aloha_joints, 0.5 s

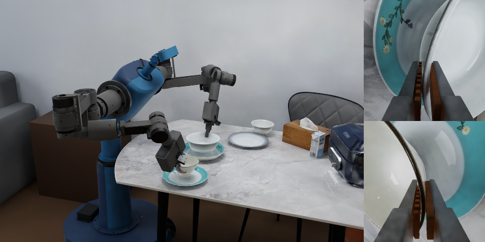R joints 42 17 -102 114 73 36, 486 -301 70, 9 49 -87, -16 -85 -49, 4. L joints -47 67 -80 69 -70 125, 494 69 73, 0 -47 -88, 0 -88 47, 6. Base. Head 0 67. Camera 995 -1648 796, -32 88 -34, 94 35 0
[-0.817, 1.178, -1.397, 1.197, -1.224, 2.177, 0.08, 0.729, 0.303, -1.776, 1.996, 1.274, 0.635, 0.05, 0.000, 0.000, 0.000, 0.001, 1.171]

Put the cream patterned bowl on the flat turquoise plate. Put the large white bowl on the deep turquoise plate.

[-0.797, 1.177, -1.399, 1.212, -1.213, 2.180, 0.00, 0.714, 0.301, -1.777, 1.990, 1.262, 0.630, 0.00, 0.000, 0.000, 0.000, 0.000, 1.169]
